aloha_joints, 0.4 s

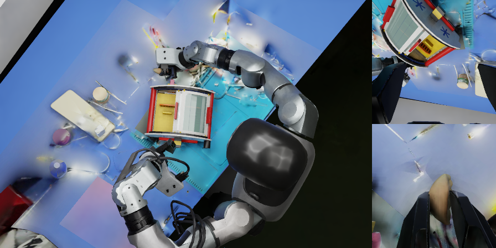R joints -66 -32 50 58 45 18 34, 409 -131 12, 52 46 -72, 60 -80 -7, 18. L joints -119 79 -88 1 5 -73 -51, 244 102 225, 12 -39 -91, 37 87 -32, 73. Camera 130 154 1206, 10 -15 -98, -84 -55 0
[-2.085, 1.380, -1.541, 0.026, 0.085, -1.282, -0.886, 0.89, -1.158, -0.560, 0.871, 1.012, 0.782, 0.310, 0.597, 0.22]

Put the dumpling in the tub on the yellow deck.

[-2.085, 1.380, -1.541, 0.026, 0.085, -1.282, -0.886, 0.90, -1.142, -0.615, 0.860, 0.905, 0.798, 0.375, 0.584, 0.00]
